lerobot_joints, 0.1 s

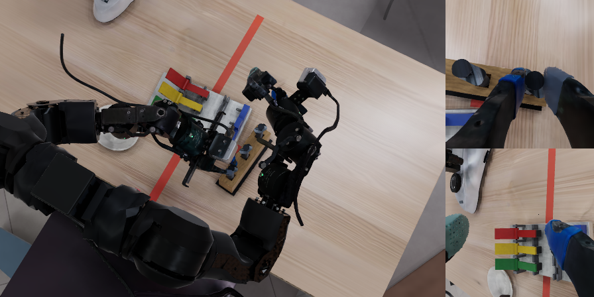R joints 18 28 -2 91 71 -13 -64, 378 -123 230, 57 58 -57, 2 -71 -70, 62. L joints -28 -11 62 85 -26 -29 41, 217 -137 129, 4 -74 -67, -100 -5 -1, 13. Camera -54 -264 1370, 23 13 -96, 48 -88 0
{"right_j1.pos": 18.2, "right_j2.pos": 27.8, "right_j3.pos": -1.6, "right_j4.pos": 91.5, "right_j5.pos": 70.6, "right_j6.pos": -12.7, "right_j7.pos": -64.5, "right_grip.pos": 67, "left_j1.pos": -27.8, "left_j2.pos": -11.1, "left_j3.pos": 62.3, "left_j4.pos": 85.1, "left_j5.pos": -26.5, "left_j6.pos": -28.7, "left_j7.pos": 40.7, "left_grip.pos": 14}

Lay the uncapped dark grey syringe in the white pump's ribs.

{"right_j1.pos": 18.2, "right_j2.pos": 27.8, "right_j3.pos": -1.6, "right_j4.pos": 91.5, "right_j5.pos": 70.6, "right_j6.pos": -12.7, "right_j7.pos": -64.5, "right_grip.pos": 67, "left_j1.pos": -28.3, "left_j2.pos": -11.3, "left_j3.pos": 61.8, "left_j4.pos": 87.7, "left_j5.pos": -28.4, "left_j6.pos": -28.2, "left_j7.pos": 44.2, "left_grip.pos": 0}
